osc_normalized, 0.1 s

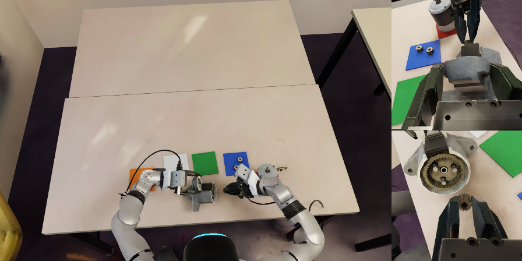R 298 -86 67, 18 80 -57, 84 -42 -33, 15. L 311 19 104, -1 -95 -31, -98 8 -19, 49. Camera -18 41 1085, 48 -2 -88, -5 -100 0

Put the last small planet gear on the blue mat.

[0.071, -0.016, 0.004, -0.101, -0.025, -0.040, 1.00, 0.006, -0.019, -0.001, 0.040, 0.010, -0.035, 0.26]
